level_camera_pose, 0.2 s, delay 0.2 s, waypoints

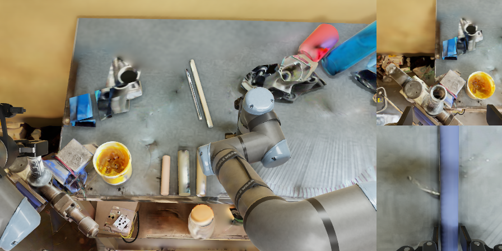R 174 1335 549, 0 100 -1, 100 0 -2, 29. L -363 927 392, -1 88 48, 100 1 0, 88. Camera 1349, 0 90 43, 100 0 0
R544834387500600499600500498029 L409732348499588548600501500088

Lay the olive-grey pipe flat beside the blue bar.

R542817390500600500600500499039
